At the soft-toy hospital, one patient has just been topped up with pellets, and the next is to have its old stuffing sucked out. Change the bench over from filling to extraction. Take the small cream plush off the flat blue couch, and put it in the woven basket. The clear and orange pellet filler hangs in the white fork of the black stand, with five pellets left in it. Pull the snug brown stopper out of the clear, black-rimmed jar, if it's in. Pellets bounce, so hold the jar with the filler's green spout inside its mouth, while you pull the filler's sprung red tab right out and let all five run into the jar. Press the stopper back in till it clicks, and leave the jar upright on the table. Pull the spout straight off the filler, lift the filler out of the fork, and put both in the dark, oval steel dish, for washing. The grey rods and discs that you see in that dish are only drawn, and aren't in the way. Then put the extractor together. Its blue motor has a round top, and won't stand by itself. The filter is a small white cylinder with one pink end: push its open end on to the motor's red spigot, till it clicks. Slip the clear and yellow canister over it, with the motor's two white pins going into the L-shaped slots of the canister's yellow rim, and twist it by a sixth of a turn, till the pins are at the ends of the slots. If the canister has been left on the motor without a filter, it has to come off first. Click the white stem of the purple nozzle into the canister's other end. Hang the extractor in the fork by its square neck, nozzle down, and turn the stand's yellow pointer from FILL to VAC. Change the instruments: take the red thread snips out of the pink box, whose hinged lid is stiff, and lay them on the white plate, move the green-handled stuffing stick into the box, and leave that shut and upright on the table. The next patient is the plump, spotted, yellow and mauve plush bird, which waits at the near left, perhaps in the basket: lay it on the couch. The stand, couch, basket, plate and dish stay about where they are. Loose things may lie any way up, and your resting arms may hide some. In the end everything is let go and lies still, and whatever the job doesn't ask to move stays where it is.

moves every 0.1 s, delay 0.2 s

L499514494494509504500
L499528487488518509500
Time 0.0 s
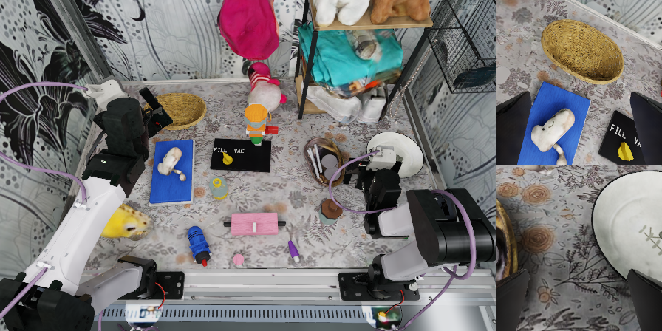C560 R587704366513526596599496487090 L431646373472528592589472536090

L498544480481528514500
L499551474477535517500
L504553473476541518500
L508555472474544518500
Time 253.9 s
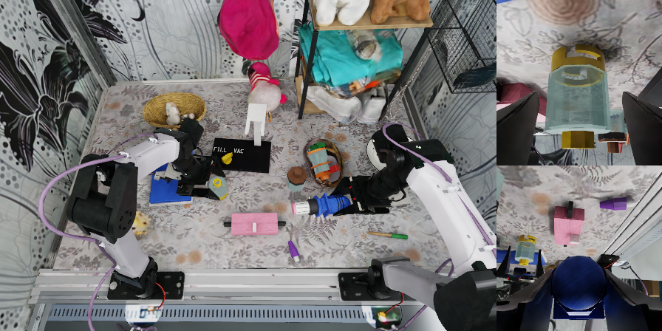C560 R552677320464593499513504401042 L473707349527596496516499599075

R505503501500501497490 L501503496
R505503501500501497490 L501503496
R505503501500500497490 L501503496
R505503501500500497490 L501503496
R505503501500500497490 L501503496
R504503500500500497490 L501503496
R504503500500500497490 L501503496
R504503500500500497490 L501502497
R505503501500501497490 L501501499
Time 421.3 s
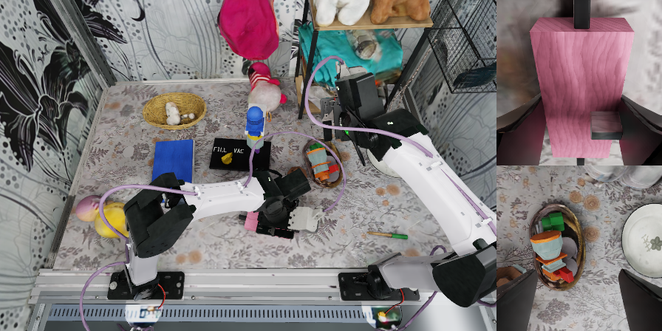C560 R559655367509564576599484502074 L514713321524597496477502403058

R500503500 L503500499
R500503500 L503500499
R500503500 L503500499
R500502500 L503500499
L503500499
L503500499
L503500499
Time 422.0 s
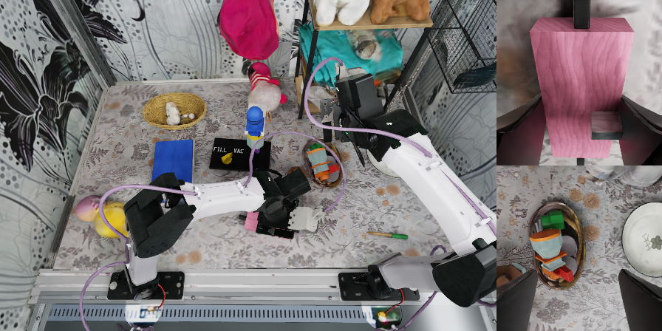C560 R559656366509565576599483503074 L514713321524597496477502403058

L503500499499501499526
L503500499499501499526
L503500499499501499524
L500498499
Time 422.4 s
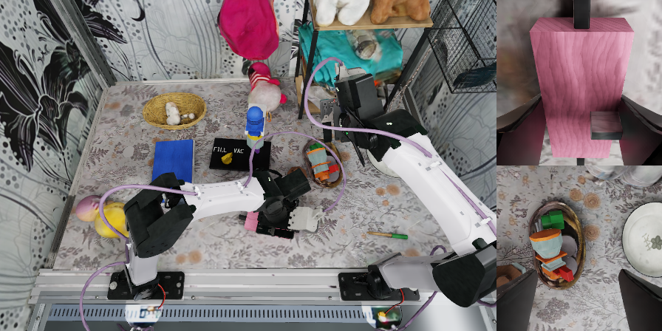C560 R559656366509565576599483503074 L515713321525597495477501403069

L499498499
L499498499
L499498500
L499498500
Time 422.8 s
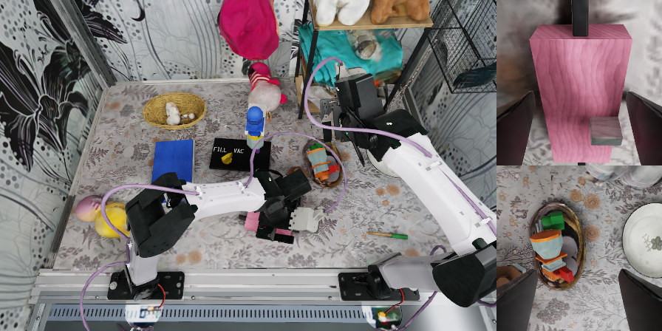C560 R559655366509564576599484503074 L515714321525597494475501403082

L499498500
L499498500
L499498500
L496483498
L494467497
L492452495500497500500
L493438496500495499500
L488438497498482498500
L482445497495469499500
L474462497490457501500
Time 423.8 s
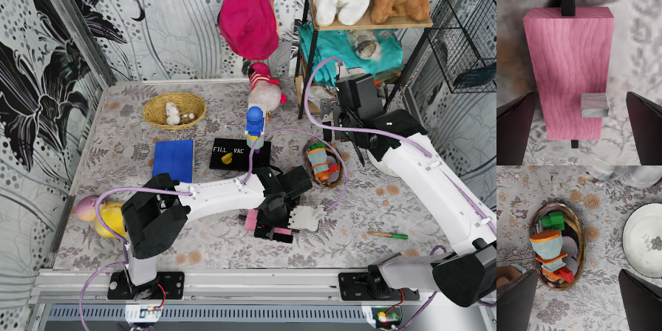C560 R559655366509564576599484503074 L514704319523597493478499402082

L470474498487450503500
L470480502487446503500
L471483502487444502500
R489507487499502501500 L470486499487444502500
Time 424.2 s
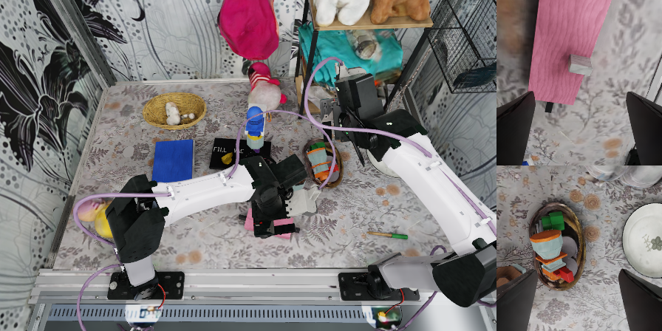C560 R559655366509564576599484503074 L508697318523597493517489402082

R477515473498504503500 L470489497486444503500
R465523457497507504494 L472491498486444503500
R457526446496508505494 L474491499486444503500
R459528442496512505492 L476493500486444503500
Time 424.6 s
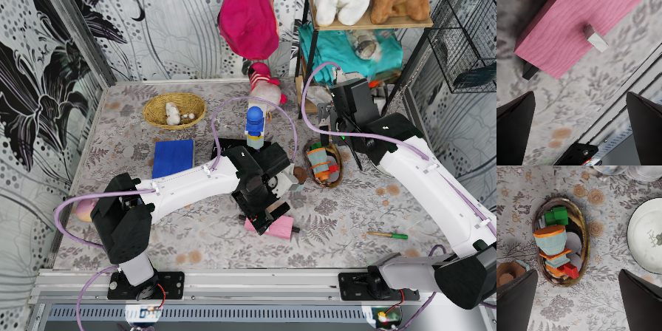C560 R556658363508565575599485503074 L502695319524597494558480421082

R464530441495516505500 L478493501487444503500
R467531441496518504494 L481494503487445503500
R468532442496518503500 L482495504487445503500
R468535443495518502500 L484496506487444503500
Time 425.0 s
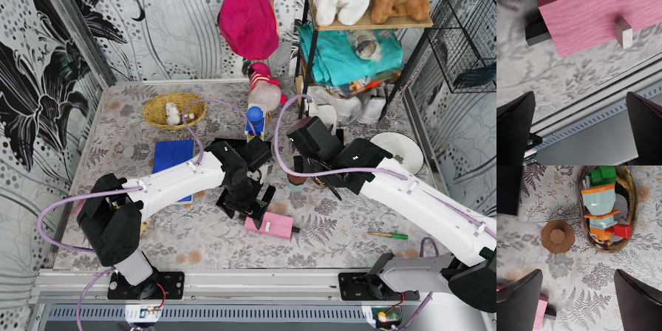C560 R538666345503569572600493503065 L496695319524597493589475462082

R469535444496518501500 L485497507487444503500
R469531446497518502500 L488498509487444503500
R467525448499518503500 L490499511487444503500
R467517453500517504500 L492500512488444503485
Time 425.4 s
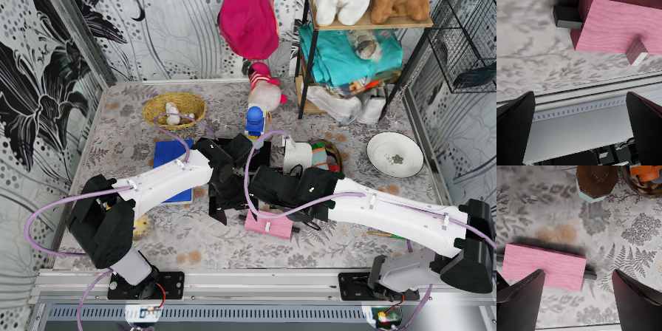C560 R522679324508576565600496493062 L492696321523597492596479519082

R468514457501516504500 L492500513488444503485
R478516469501514502500 L492500513489446503482
R485519478501512501500 L492499514489447503492
R497520494501509499500 L491500513490451503494
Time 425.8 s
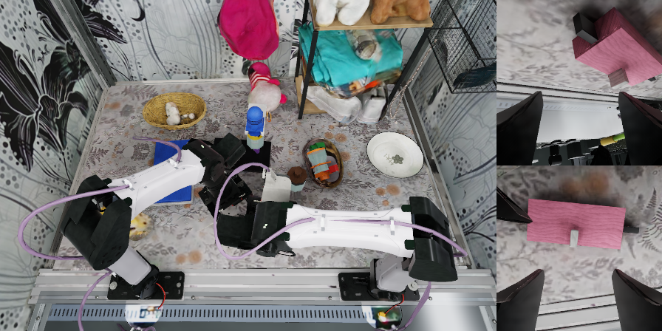C560 R510686311509577563599501484062 L491697323524597491579486560067

R504519506501506498500 L491500512491455503500
R505512507501503498500 L491500510493462502500
R508510505501501497500 L491499509494467502500
R507504502501501496500 L491498507496476501500
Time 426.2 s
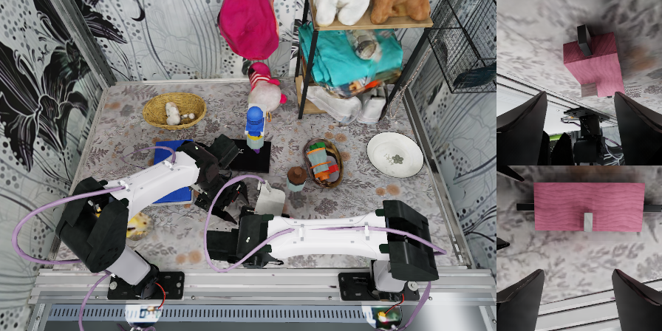C560 R506692309511578562597505476062 L490699326525597492544496590061

R508502500501500495500 L491497505498484501500
R509501500501500495500 L491497503500490501500
R509501500501500495500 L491497502500493501500
R509501500501500494500 L490497501501494501500
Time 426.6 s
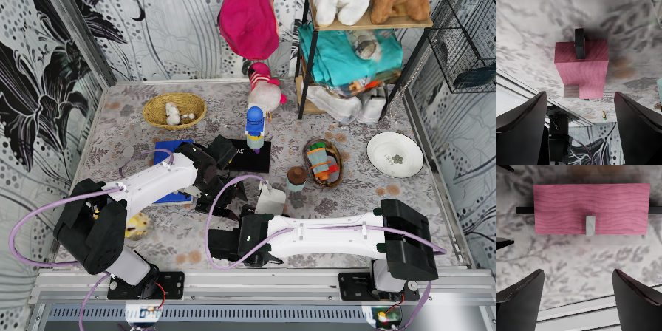C560 R506693309511578562597506476062 L490699327526596492530500595061

R510501500501500494500 L490498501501495501500
R510501500501500494500 L490498501501496502500
R510501500501500494500 L490498501501496502500
R510501500501500494500 L490498501501496502500
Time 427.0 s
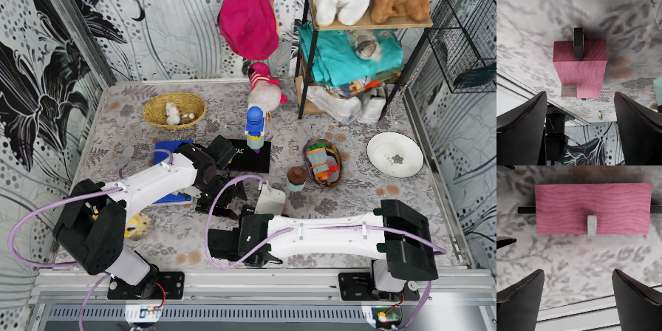C560 R506693309510578562597506476062 L490699327526596492528500596061

R510501500501500494500 L490498501501496502500
R510501500501500494500 L490498501501496502500
R510501500501500494500 L490498501501496502500
R509501500501500494500 L491498500501497502500
R507501501501500495500 L492500500500497502500
R505501501501500497500 L494501499
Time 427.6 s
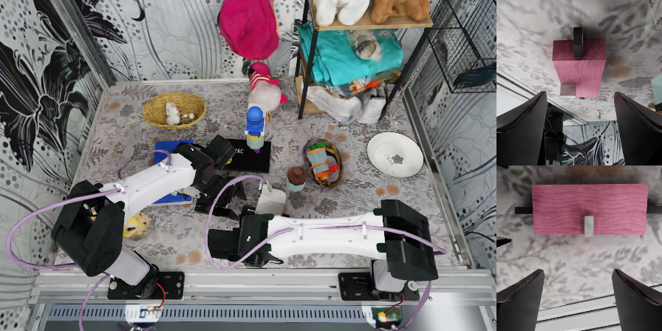C560 R507693309512578562597505476062 L490698328527596493526499597061

R502500502 L495503499
L495503499
R501500502 L495503498
L495503498
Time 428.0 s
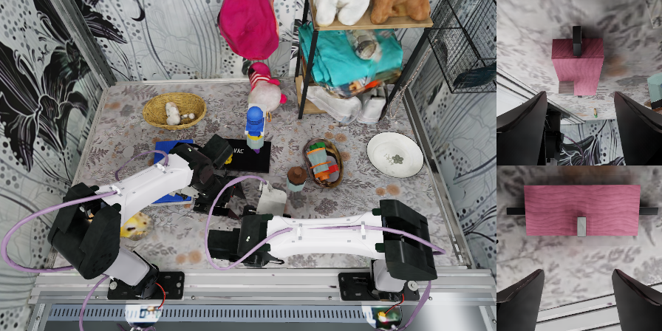C560 R508693309514578562597502476062 L489697328527596494524499597061

L495503498
L495503498
L495503499
L496502499
L497501499
L497501499
L498502499
L498501499
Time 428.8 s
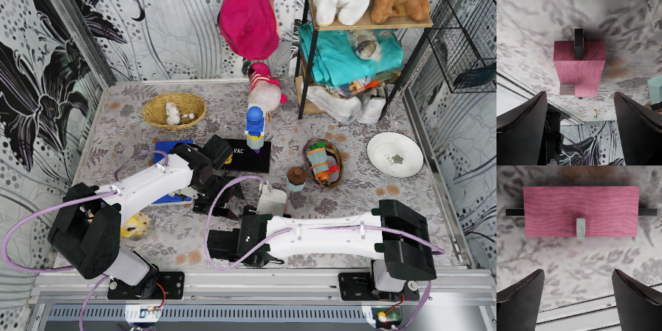C560 R508694309514577562597502476062 L489698328527596494524500597061

L498501499
L498501499
L498501499
L498501499
L498501499
hold
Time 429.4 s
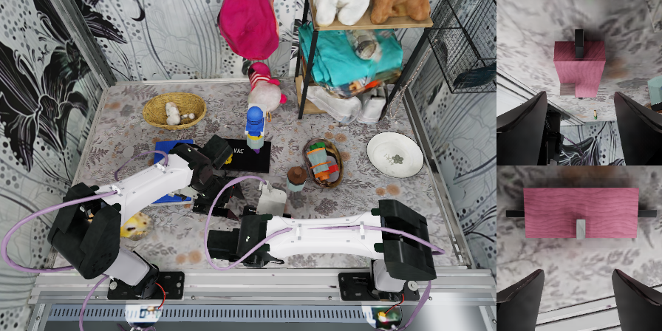C560 R508693309514577562597502476062 L489698328526596494524500597061

hold
hold
hold
R503509507500500500474 L503514499500500500476
R505517513500500499474 L505524499500500499476
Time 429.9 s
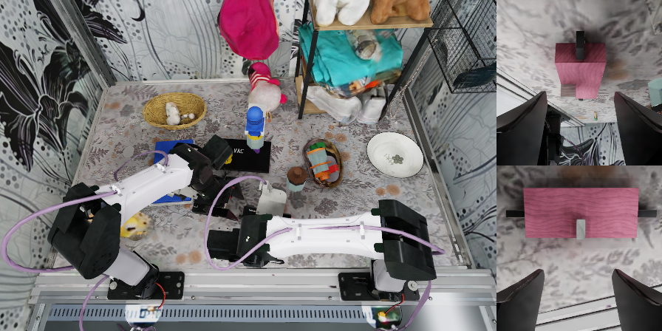C560 R508693309514577562597502476062 L488698327526596494524500597061

R504519514500500499482 L506525499500500499482
R501518515 L510525503
R496515513 L513523505
R496514511500498502500 L513522504
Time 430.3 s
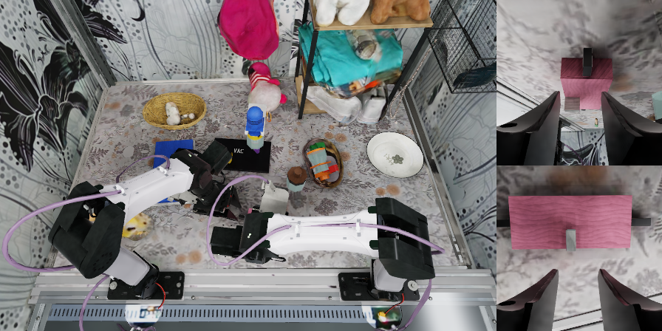C560 R511698313518577562597498474037 L487703326525597493522502597036

R496512511 L511520502
R496511511 L510517502
R496510509 L509515502
R496508507 L508512502
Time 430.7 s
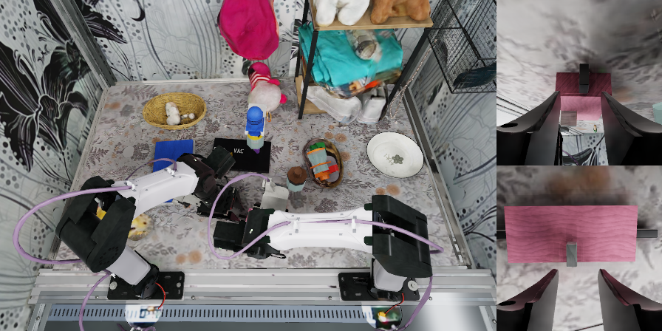C560 R511701315517577562597498475037 L489708327525597493522501597036

R496507506 L508512501
R497508507 L508513501
R498509508 L507515500
R498509508 L506515499
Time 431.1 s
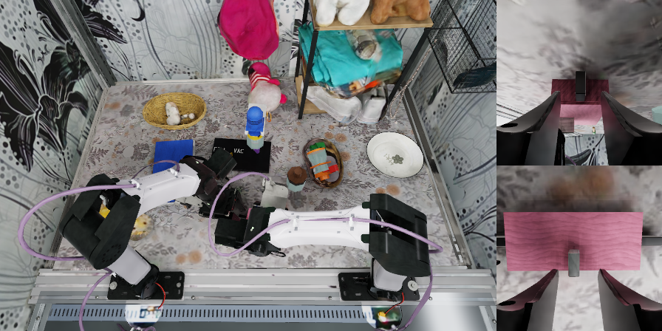C560 R511703316517577562597499476037 L490710327526596494522500598036

R496506506 L506511499
R496504504 L506508500
R496503503 L506506500
R497502502 L505506500
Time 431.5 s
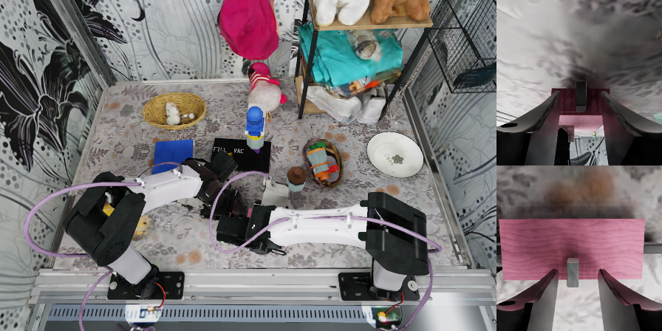C560 R512705318517577562597498476037 L490713327526596494522500598036

R497502502 L505506499
R498502502 L504506499
R498502502 L504506499
R498502502 L504506499
R498502502 L505506499
R498502502 L504506499
R498502502 L504505499
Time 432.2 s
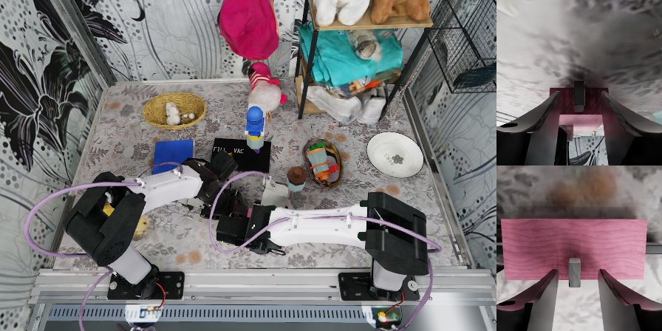C560 R512705318516577562597499476037 L490713327526596494522500598036

R498501502 L503504500
R498500501 L503504500
L503504500
L503504499
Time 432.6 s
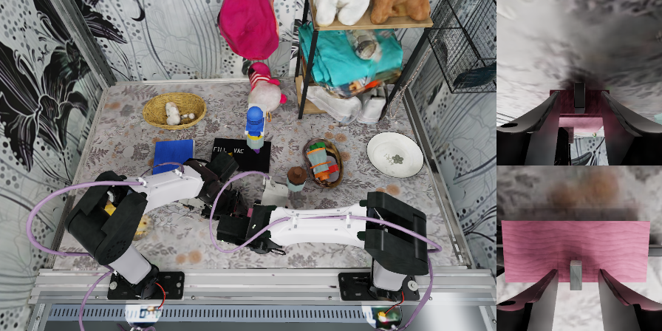C560 R511706319516577562597500476037 L491713327526596494522500597036

L503504499
L503504499
L503504499
L503504499
L502503499
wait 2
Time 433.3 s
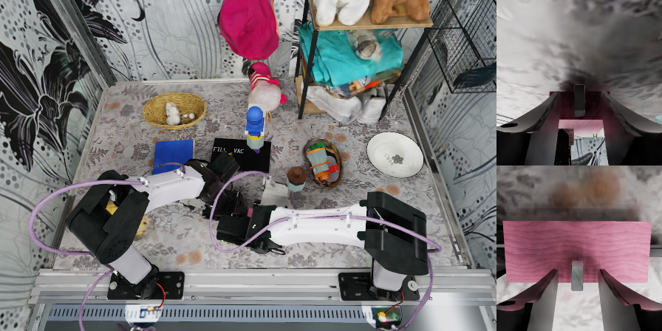C560 R511706319515577562597500476037 L491714327526596493523500597036

R500500500500500501464 L500500500500500499464
R500500500500500501464 L500500500500500499464
R500500500500500500477 L500500500500500500477
R500499499500500500492 L500499501500500500492
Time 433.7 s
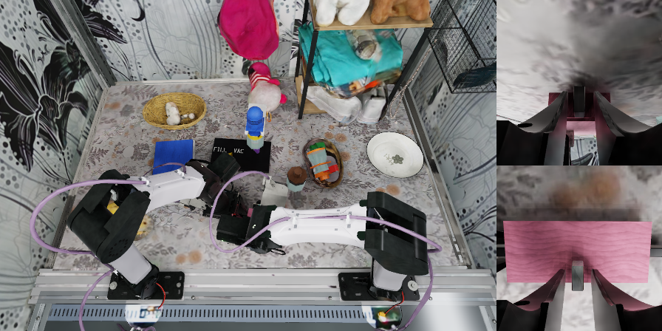C560 R511706319515577562597500476009 L491715327526596494523500597008

R500499499500500500492 L500499501500500500492
R500499499500500500492 L500499501500500500492
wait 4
R500499499500500500508
hold
hold
hold
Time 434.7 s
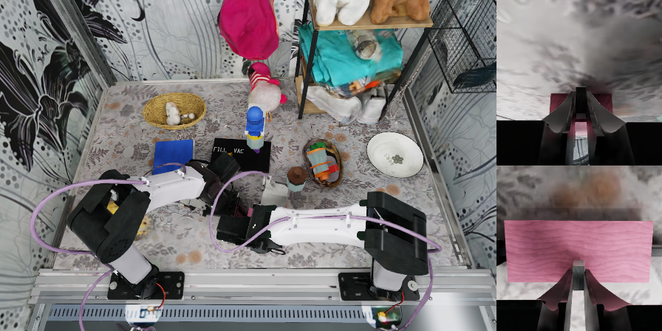C560 R511706319515577562597500476010 L491715327526596494523500597009

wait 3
R502493504494500502500
R503486508487500503500
R503481512481500505500
R504478516478499506500
R505478519478499506500
R505479521479498507500 L497501495
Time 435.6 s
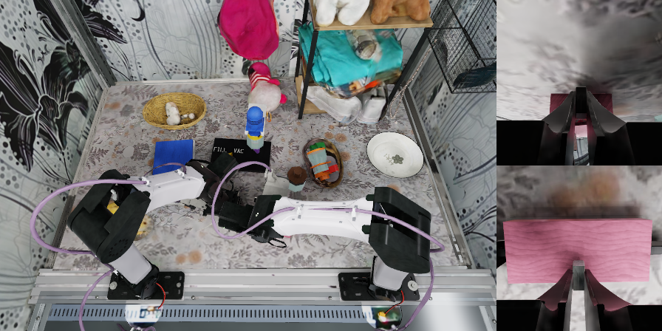C560 R512704321514584552597499475010 L492714328527596495523498597009

R505482524480498507500 L496502492497501501492
R504485527482498506500 L495503490496501502492
R503490523489498504500 L494504488495501502492
R502497520490498503500 L493504489495501502492
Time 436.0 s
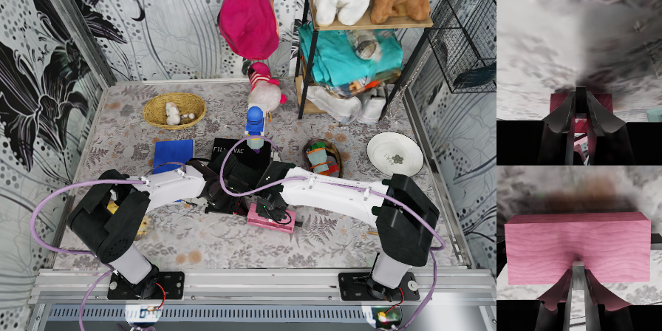C560 R514699326508596528597500475011 L493714330528596498522495597009

R502501517491498503500 L494503489495501502492
R502501519490498503500 L495503489496502502492
R503501519492499502500 L496502489496502501492
R503502518494499502500 L496501489496502501492
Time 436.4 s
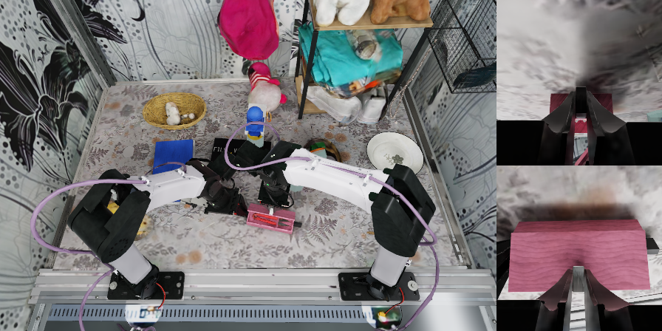C560 R514698329504599516597500476010 L492714330527596498522496598009

R503504518495500502500 L496501490496502501492
R504506519495500502500 L496501490496502501492
R504507520495500501500 L496501490496502501492
R503507518497500500500 L496501490496502501492
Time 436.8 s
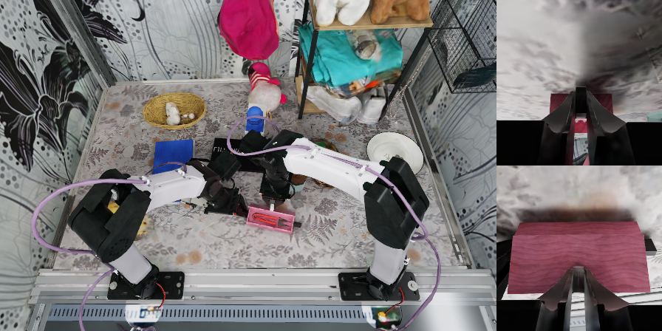C560 R514698331502600508597500477010 L492714330527596498522496598009

R503507517 L496501490496502501492
R504507515 L496501490496502501492
R503506515503501499500 L496501491497502500492
R503506515503502499500 L497501492497502500492
